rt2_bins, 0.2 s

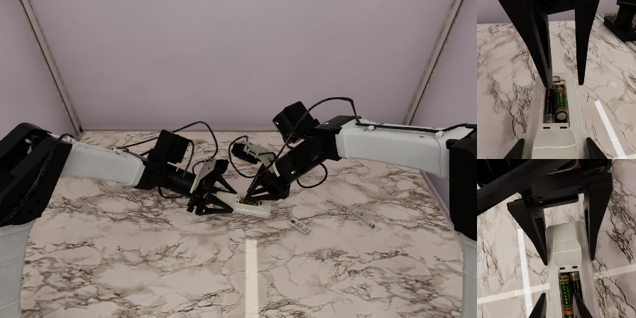R 319 -29 144, -1 69 -72, 96 -20 -20, 23. L 333 21 104, -13 -92 -38, -99 13 1, 51. Camera -170 -6 676, 75 1 -66, 1 -100 0

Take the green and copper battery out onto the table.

0 128 128 127 128 127 130 195 128 128 128 128 128 128 230
